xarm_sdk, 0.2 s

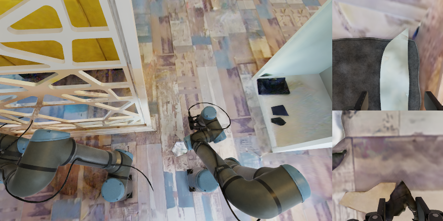R 336 -289 52, 0 0 -100, 100 3 0, 42. L 268 871 75, -8 27 -96, 96 27 0, 75. Camera 60 3 1210, 34 -7 -94, -9 -100 4
right.set_servo_cartesian([335.6, -289.4, 52.3, -179.9, -0.2, 91.9])
right.set_gripper_position(403)
left.set_servo_cartesian([268.0, 870.7, 75.3, -180.0, -16.0, 105.7])
left.set_gripper_position(732)

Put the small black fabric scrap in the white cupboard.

right.set_servo_cartesian([378.5, -314.9, 71.0, -179.9, -0.2, 81.2])
right.set_gripper_position(13)
left.set_servo_cartesian([268.0, 870.6, 75.1, -180.0, -16.0, 105.6])
left.set_gripper_position(740)
